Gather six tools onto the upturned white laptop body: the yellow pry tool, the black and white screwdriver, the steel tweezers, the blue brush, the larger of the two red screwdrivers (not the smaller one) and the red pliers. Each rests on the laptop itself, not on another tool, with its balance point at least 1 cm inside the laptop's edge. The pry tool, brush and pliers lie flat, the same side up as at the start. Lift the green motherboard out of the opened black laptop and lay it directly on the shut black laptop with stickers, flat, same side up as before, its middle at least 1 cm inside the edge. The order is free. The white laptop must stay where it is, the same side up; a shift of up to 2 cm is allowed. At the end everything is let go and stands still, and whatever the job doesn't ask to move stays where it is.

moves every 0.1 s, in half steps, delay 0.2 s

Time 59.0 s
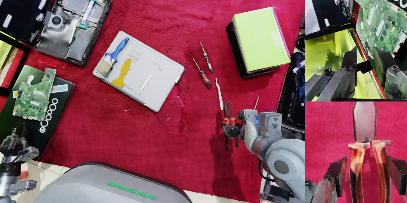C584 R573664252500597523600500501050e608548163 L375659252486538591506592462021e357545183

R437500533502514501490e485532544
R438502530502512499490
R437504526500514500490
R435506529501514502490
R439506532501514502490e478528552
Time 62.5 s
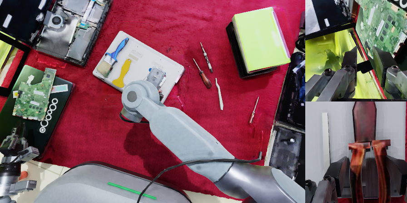C584 R503679284511597521586501450050e559581210 L375659252486538591506592462021e357545183

hold
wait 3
R501496502500502500515
R501494502500502500515
R498482501500500500513
R500472500
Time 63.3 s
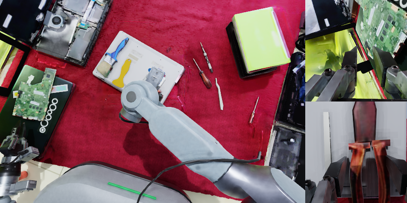C584 R502678284511597521586501449060e560581211 L375659252486538591506592462021e357545183

R518454505502492499500e539480512
R538442510502486499500e562468511
R556442515504476499500
R557446517504470501500
R560462514504470499500
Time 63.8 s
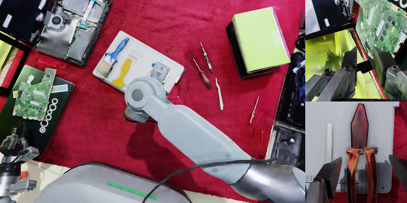C584 R508667286509597524591501459064e569576212 L375659252486538591506592462021e357545183

R556474515506472498500
R556488513504472499500
R560496512504472499500
R563504515504472499500
R562510511502470499500
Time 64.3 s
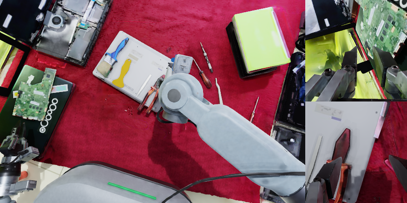C584 R523661291502595530599503485064e585566210 L375659252486538591506592462021e357545183

R564516513504470499500e550442508
R568520512503472497500e548436513
R570520511503472495500
R566522512503472497500
R567526510501474498500
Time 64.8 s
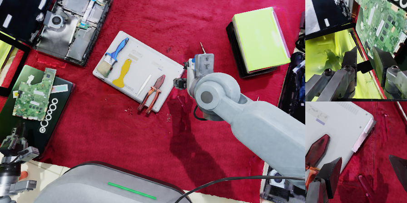C584 R536664295493594533599503514064e596553211 L375659252486538591506592462021e357545183

R569526509501474498500e520452519
R568526512501476498500e515452525
R572528513503478495500
R547520505501488498500
R542520502499492498500
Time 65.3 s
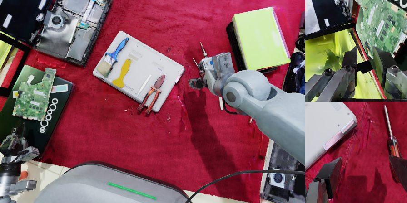C584 R549670299485593533592502538064e601544214 L375659252486538591506592462021e357545183

R538518508502488499500
R542520509501490498500e497484520
R528514502e497484518
R521510502499498498500
R520510503500498500500
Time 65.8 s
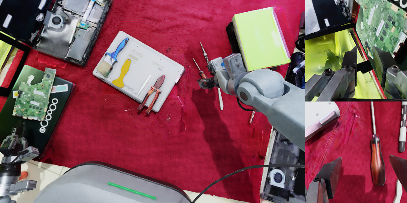C584 R557674301483593533589500546064e601542216 L375659252486538591506592462021e357545183

R521512502
R520510503500498500500
R517510501
R519512501
R517512501499500498500
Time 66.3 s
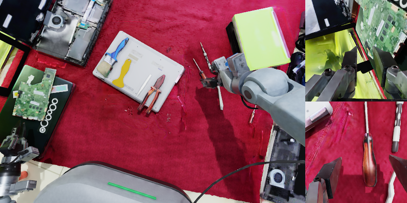C584 R561676302481593533588501548064e600541218 L375659252486538591506592462021e357545183

R512510497
R507506496
R503504495
R503504495
R503504495
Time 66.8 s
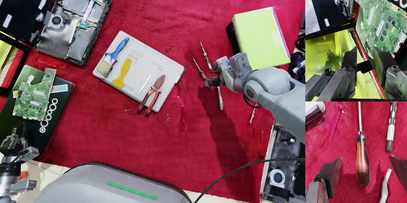C584 R563677302482593533588500548064e599542218 L375659252486538591506592462021e357545183

R503504495
R503502497
R501502498
hold
R501516496500502500479
R502526493500502500479
R498530492500502500486
R499516496
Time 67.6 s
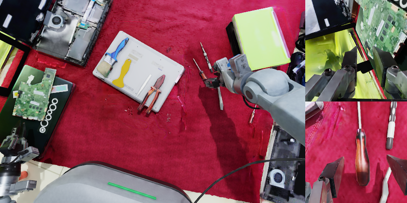C584 R563680301482593533588500547047e599543218 L375659252486538591506592462021e357545183

R499512498
R501514502
R498516501
R498516499500502500500
R498514499
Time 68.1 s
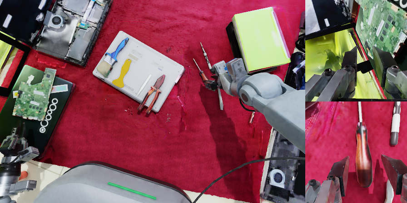C584 R563684301482593533588500547044e597546218 L375659252486538591506592462021e357545183

R498514499
R499508502
R499502502
hold
R497500503
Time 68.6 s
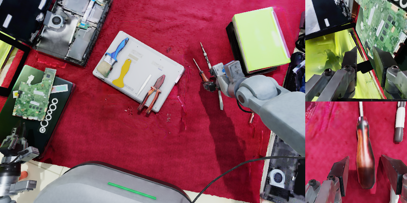C584 R563687300483593533589500546044e595548219 L375659252486538591506592462021e357545183

R497500503
R496498501
hold
hold
hold
hold
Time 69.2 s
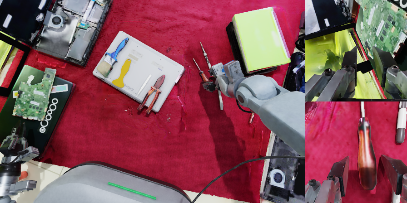C584 R563687300483593533589500546044e595548219 L375659252486538591506592462021e357545183

R502498501500500500460
R501496502500500500460
R501496502500500500468
R501498502500500500477
R501498502500500500477
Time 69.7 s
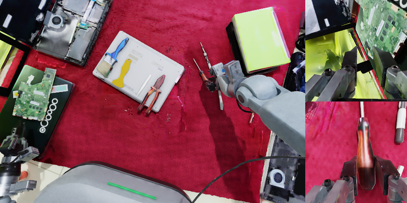C584 R563687300483593533589500546023e596547219 L375659252486538591506592462021e357545183

R501498502500500500477
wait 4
R490468501
R482438503500496500490
R450418514501488502490
R426414517501482502490
R420430517502480501490
R429450514502482501490
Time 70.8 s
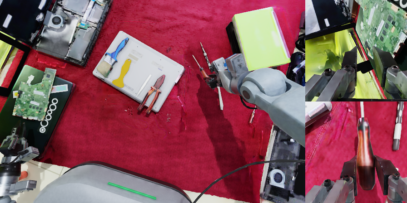C584 R555672302481593531586501552023e599541219 L375659252486538591506592462021e357545183

R434472511500484500490
R434482511500484500490
R436494510500486500490
R438504509500488500490
R438514509500488500490e462502542
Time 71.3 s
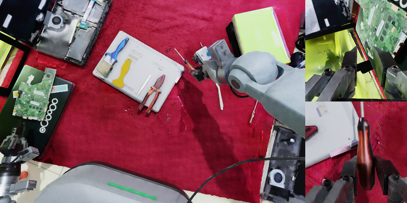C584 R539664306476593529578500563023e596537226 L375659252486538591506592462021e357545183

R443522510499488498490e458504543
R451528512499490498490
R457528510500492500490
R473526501
R485528500
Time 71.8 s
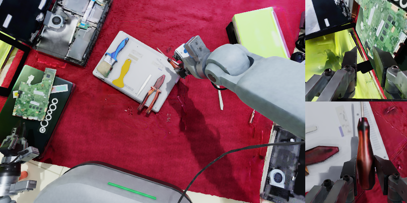C584 R524668309473593527572501570023e588539234 L375659252486538591506592462021e357545183

R492530500e475508515
R491530498e475506515
R496524499
R497518503
R497516497
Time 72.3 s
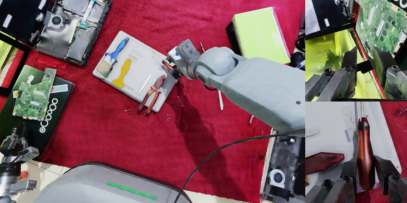C584 R521674309473593526571501570023e582542237 L375659252486538591506592462021e357545183

R497516497
R499518496
R499520496
R499514496
R499508496
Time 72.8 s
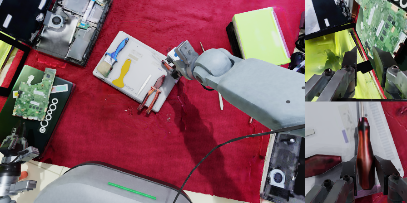C584 R521677310473593527571501570023e580544237 L375659252486538591506592462021e357545183

R497504497
R497504497
R498502499
R500502500
hold
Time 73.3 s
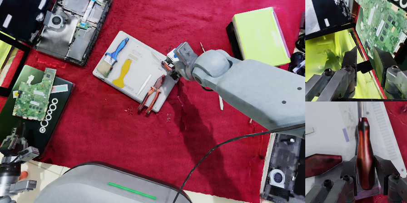C584 R521678310473593526571501570023e580545237 L375659252486538591506592462021e357545183

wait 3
R499498498500500500515
R500496500500500500515
R500474500500500500512
R504454501
R523440514502506499500
R542438521504512501500
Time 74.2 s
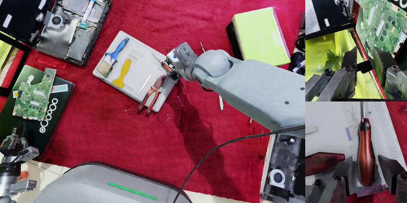C584 R521675309474593526571501570036e582542236 L375659252486538591506592462021e357545183

R555450526506516500500
R557464523506518500500
R552484522506518500500
R557496523506518500500e515494487
R559508523506520500500e509502489
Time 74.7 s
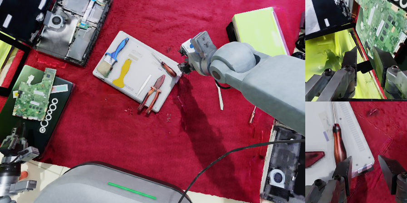C584 R534664315478591534580497560036e590537232 L375659252486538591506592462021e357545183

R564516521506520500500
R562524522506520500500
R560526520506520500500
R558526521506520500500
R560526520506520498500
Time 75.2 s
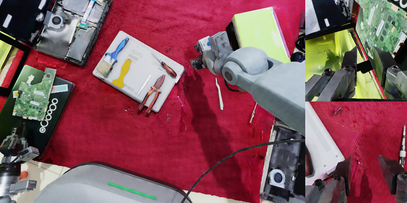C584 R547669320483589543589495545036e592540229 L375659252486538591506592462021e357545183

R537516512504512499500
R529514513502508501500
R530516516502510501500
R537518514504512499500
R521510508502506499500
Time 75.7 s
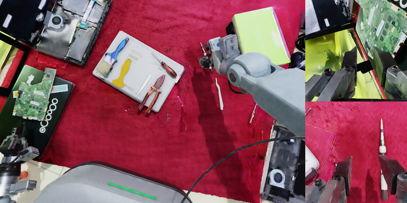C584 R558674324488587547594494535036e591544228 L375659252486538591506592462021e357545183

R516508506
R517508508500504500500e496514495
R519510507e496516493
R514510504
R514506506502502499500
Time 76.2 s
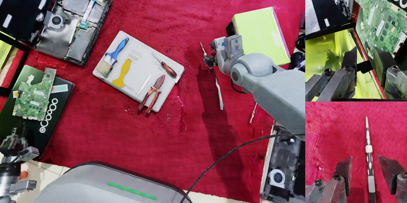C584 R563677326490587549595493531036e589547227 L375659252486538591506592462021e357545183

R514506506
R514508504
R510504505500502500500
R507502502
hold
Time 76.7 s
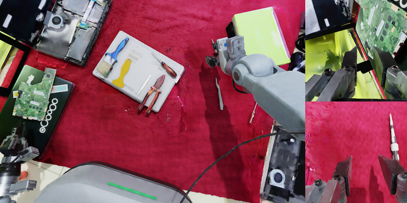C584 R566678327491587549595492530036e588549227 L375659252486538591506592462021e357545183

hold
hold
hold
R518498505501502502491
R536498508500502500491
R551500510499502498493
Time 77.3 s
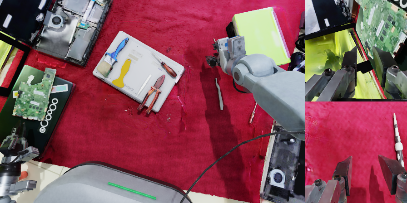C584 R566678327490586549595493530034e588549227 L375659252486538591506592462021e357545183

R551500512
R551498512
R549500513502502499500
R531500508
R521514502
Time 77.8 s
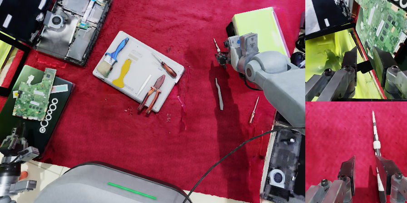C584 R578678330491586550596493529028e586550228 L375659252486538591506592462021e357545183

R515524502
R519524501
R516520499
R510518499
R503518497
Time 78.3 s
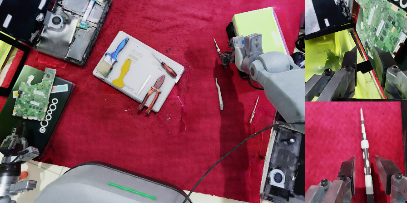C584 R581682331491586550596493528028e582553229 L375659252486538591506592462021e357545183

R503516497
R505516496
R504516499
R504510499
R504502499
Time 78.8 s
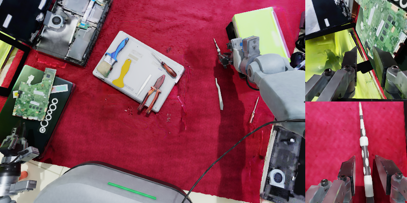C584 R581686331491586550596493528028e578556230 L375659252486538591506592462021e357545183

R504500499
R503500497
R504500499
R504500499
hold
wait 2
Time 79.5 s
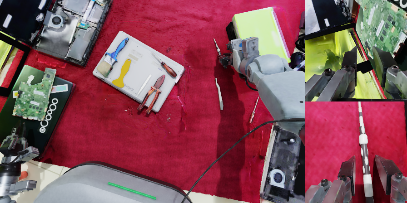C584 R582687331492586550596493528028e577557230 L375659252486538591506592462021e357545183

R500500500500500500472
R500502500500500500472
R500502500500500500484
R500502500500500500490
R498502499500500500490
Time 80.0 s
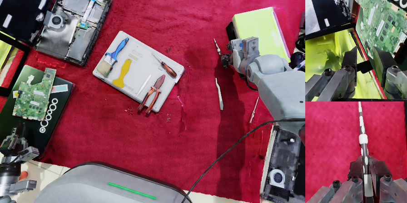C584 R582687331492586550596493528010e577557230 L375659252486538591506592462021e357545183

R498502499500500500490
hold
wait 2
R489470497
R478436496500498500490
R442412502501490502490
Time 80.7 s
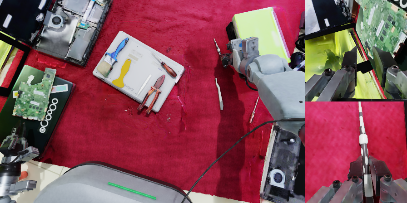C584 R581686329493587549596492528010e580554230 L375659252486538591506592462021e357545183

R407412502501484504490
R395432497501484504490
R413446494501486502490
R427460492500488500490e516490489
R436468495500488500490e510498491
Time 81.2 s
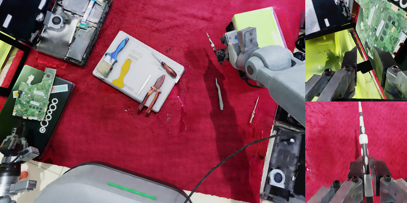C584 R565668328487587548593493537010e592543227 L375659252486538591506592462021e357545183

R432478495501490504490
R434484496501490502490
R434490496500490500490
R431494499502488499490
R432500495502488499490
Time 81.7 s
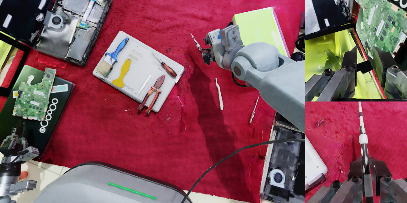C584 R549664326483587547589493546010e593542227 L375659252486538591506592462021e357545183

R436504493500490500490
R433506492500490500490
R433506492500490500490
R435508492500488500490
R436508493500488500490
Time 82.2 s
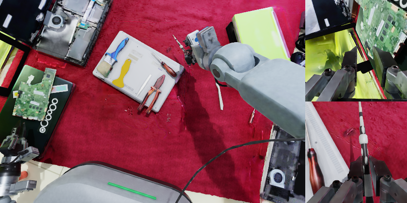C584 R531665325478586545584493554010e588544231 L375659252486538591506592462021e357545183

R438506493500490500490
R438506493500492500490
R438508493500492500490
R435508492500490500490
R440508494500492500490
